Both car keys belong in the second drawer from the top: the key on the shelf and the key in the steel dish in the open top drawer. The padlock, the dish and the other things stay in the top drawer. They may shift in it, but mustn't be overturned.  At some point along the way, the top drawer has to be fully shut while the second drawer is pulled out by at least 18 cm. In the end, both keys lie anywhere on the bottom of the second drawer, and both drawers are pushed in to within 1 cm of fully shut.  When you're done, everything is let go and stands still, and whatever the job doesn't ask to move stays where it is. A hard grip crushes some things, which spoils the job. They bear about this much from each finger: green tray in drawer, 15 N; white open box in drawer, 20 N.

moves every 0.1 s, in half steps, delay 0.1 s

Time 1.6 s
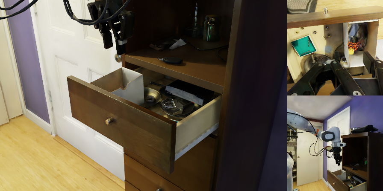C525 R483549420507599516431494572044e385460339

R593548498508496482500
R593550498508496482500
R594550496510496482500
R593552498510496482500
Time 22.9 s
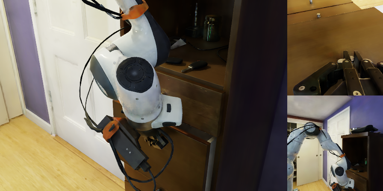C525 R501619429509581557430464562012e429472385

R396500392
R396500392
R399500395
R397500394
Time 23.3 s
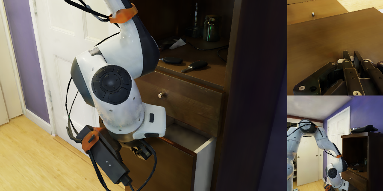C525 R491619418508581558430463562012e426468378

R397498394
R400498397
R402498400
R410498407
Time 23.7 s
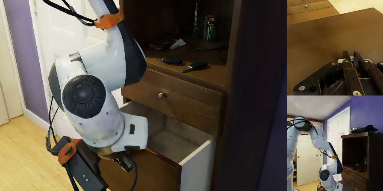C525 R480619406508581558431463562012e422464370

R418498415
R427498427
R438498438
R444498445
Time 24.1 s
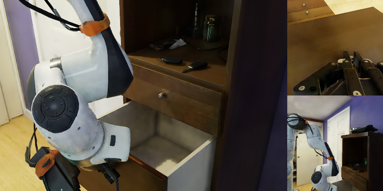C525 R473619399509581558431463562012e419462364

R449498450
R454498454
R455498456
R454498458
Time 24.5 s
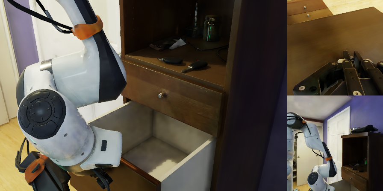C525 R470619396509581558431463562012e418461361

R456498459
R456498459
R460498462
R464498468
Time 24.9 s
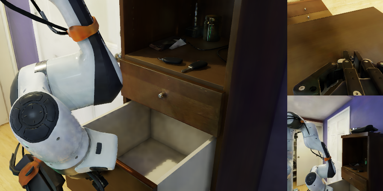C525 R468619394509581558431463562012e417461360

R467498471
R470498474
R470498474
R470498474
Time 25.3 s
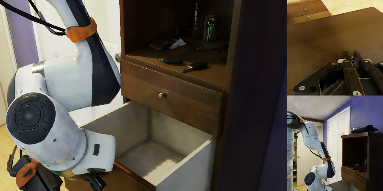C525 R467619393509581558431463562012e416461359

R474498477
R480498483
R489498494
R497498503
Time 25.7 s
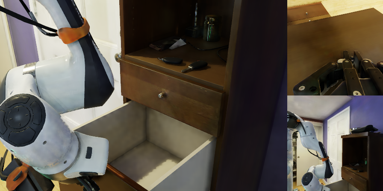C525 R464619389508582557431463562012e415460356

R500500500
hold
R501500503
R503500503
R503500505
R504500508
R506500508
R507500511
R507500511
R507500511
R507500511500500500516
R507500511500500500516
R507500511500500500516
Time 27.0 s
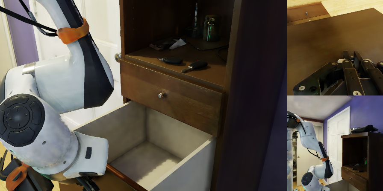C525 R464619389508582556431464563016e415460356

R507498517502500501508
R507498519
R507498519
R507498517
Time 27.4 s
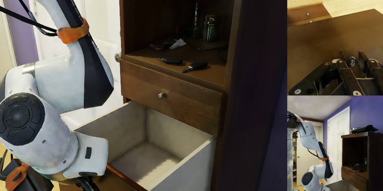C525 R464619389508583556431464563028e415460356

R507500513
R503500509
R504502508
R504502508
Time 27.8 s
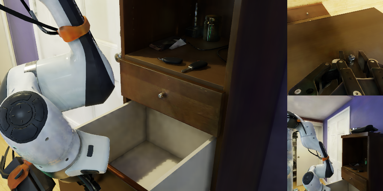C525 R465619390508582556431464563028e414460356

R501482498498496506500
R499462489496494513500
R498442485491488520500
R501424477489488522500
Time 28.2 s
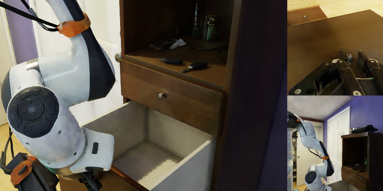C525 R464617391498584554432459561028e412460353

R504414474488490524500
R500410479490490526500
R497410482489490528500
R498416485487488527500
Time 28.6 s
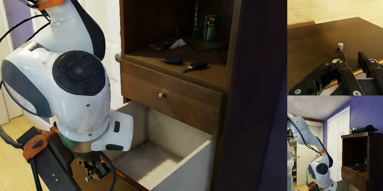C525 R465607389484586549433454559028e404459346

R509418497486494523500
R519420506486498519500
R535418528484508510510
R546416542485516502510
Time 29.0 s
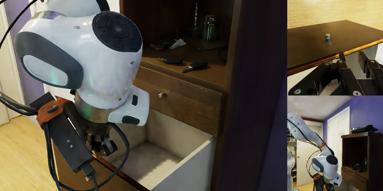C525 R467594392473586544437450559029e398458343

R557412558485524493515
R563408568487528488507
R565410573486532483512
R571414575486534479505
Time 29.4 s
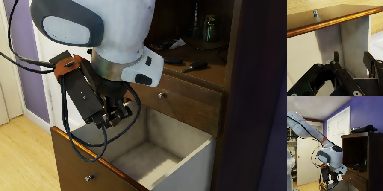C525 R476581404480589542444455569046e394458344

R570426572486538479507
R571434568484540476500
R567444561484542476500
R563452553484542476500
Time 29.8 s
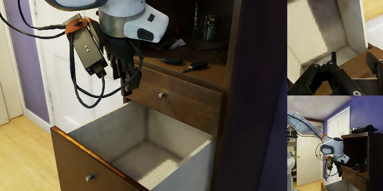C525 R487567420500592539456465583053e391458346

R551468533487532481500
R554472529486534483500
R562474528485538481500
R557482518486532483500
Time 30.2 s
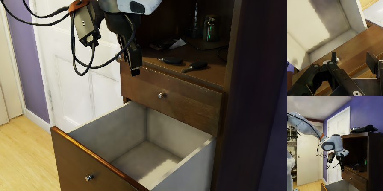C525 R492561429515593533469472591053e390458349

R560480529486532483500
R565476533485536481500
R559480525486530483500
R563478532486532483500
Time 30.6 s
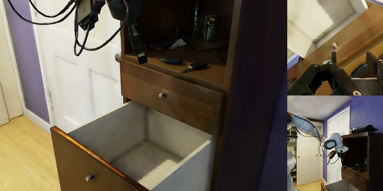C525 R497557436526593526481478596053e391458353

R568474538486536483500
R562480528488530484500
R566492536491524489500
R574504538490518493500
